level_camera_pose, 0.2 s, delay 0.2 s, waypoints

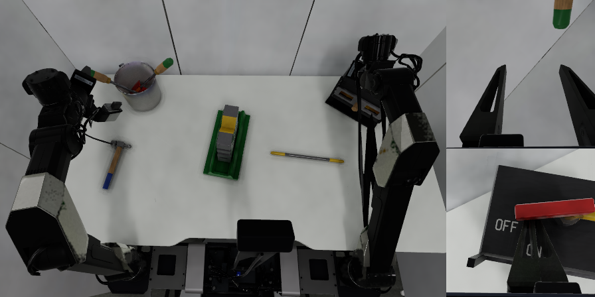R 412 669 524, 36 68 64, 88 -2 -47, 0. L -366 563 437, -18 39 90, -63 66 -41, 52. Camera 824, -2 92 39, 100 2 0
R603667381536568564588498453000 L408641359482539590437566459052

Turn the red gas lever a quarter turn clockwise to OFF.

R603663381536564567588500453000 L408641359482539590437566459053
